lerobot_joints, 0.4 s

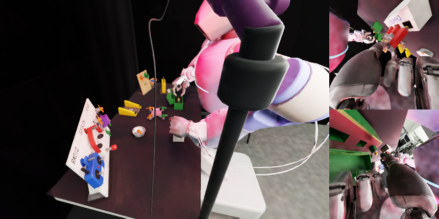R joints 58 -81 -8 123 -97 -23 4, 271 -123 101, -3 65 -76, -98 -16 -10, 30, tips -52 -69 199, -48 -106 199, -28 -75 101, -8 -76 93, 11 -84 84. L joints 24 -94 14 121 -76 -40 20, 256 216 114, 10 -77 -64, 99 14 0, 14, tips -44 84 192, -44 106 191, -28 79 96, -7 80 91, 13 87 82. Camera 236 816 597, 12 -82 -55, -99 -15 0
{"right_j1.pos": 58.0, "right_j2.pos": -81.2, "right_j3.pos": -7.7, "right_j4.pos": 122.8, "right_j5.pos": -96.9, "right_j6.pos": -23.1, "right_j7.pos": 4.1, "right_grip.pos": 31, "right_thumb_x.pos": -51.9, "right_thumb_y.pos": -69.2, "right_thumb_z.pos": 199.1, "right_index_x.pos": -47.7, "right_index_y.pos": -106.4, "right_index_z.pos": 199.0, "right_middle_x.pos": -28.2, "right_middle_y.pos": -74.5, "right_middle_z.pos": 100.8, "right_ring_x.pos": -8.4, "right_ring_y.pos": -76.0, "right_ring_z.pos": 92.9, "right_little_x.pos": 11.3, "right_little_y.pos": -83.9, "right_little_z.pos": 83.7, "left_j1.pos": 24.1, "left_j2.pos": -93.9, "left_j3.pos": 14.2, "left_j4.pos": 121.3, "left_j5.pos": -75.5, "left_j6.pos": -39.8, "left_j7.pos": 20.1, "left_grip.pos": 14, "left_thumb_x.pos": -44.1, "left_thumb_y.pos": 84.0, "left_thumb_z.pos": 191.8, "left_index_x.pos": -43.9, "left_index_y.pos": 106.3, "left_index_z.pos": 191.4, "left_middle_x.pos": -27.7, "left_middle_y.pos": 78.8, "left_middle_z.pos": 96.3, "left_ring_x.pos": -6.8, "left_ring_y.pos": 80.2, "left_ring_z.pos": 90.7, "left_little_x.pos": 12.5, "left_little_y.pos": 86.6, "left_little_z.pos": 82.2}

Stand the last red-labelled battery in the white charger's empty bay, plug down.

{"right_j1.pos": 57.8, "right_j2.pos": -81.1, "right_j3.pos": -7.8, "right_j4.pos": 122.5, "right_j5.pos": -97.1, "right_j6.pos": -23.3, "right_j7.pos": 4.2, "right_grip.pos": 34, "right_thumb_x.pos": -51.7, "right_thumb_y.pos": -69.5, "right_thumb_z.pos": 199.0, "right_index_x.pos": -47.6, "right_index_y.pos": -106.0, "right_index_z.pos": 198.9, "right_middle_x.pos": -28.1, "right_middle_y.pos": -74.5, "right_middle_z.pos": 100.9, "right_ring_x.pos": -8.4, "right_ring_y.pos": -76.1, "right_ring_z.pos": 92.8, "right_little_x.pos": 11.3, "right_little_y.pos": -83.9, "right_little_z.pos": 83.7, "left_j1.pos": 24.1, "left_j2.pos": -94.4, "left_j3.pos": 14.2, "left_j4.pos": 122.0, "left_j5.pos": -76.0, "left_j6.pos": -39.6, "left_j7.pos": 18.8, "left_grip.pos": 7, "left_thumb_x.pos": -44.2, "left_thumb_y.pos": 83.8, "left_thumb_z.pos": 191.9, "left_index_x.pos": -43.9, "left_index_y.pos": 106.4, "left_index_z.pos": 191.4, "left_middle_x.pos": -27.7, "left_middle_y.pos": 78.8, "left_middle_z.pos": 96.3, "left_ring_x.pos": -6.8, "left_ring_y.pos": 80.2, "left_ring_z.pos": 90.7, "left_little_x.pos": 12.5, "left_little_y.pos": 86.6, "left_little_z.pos": 82.2}
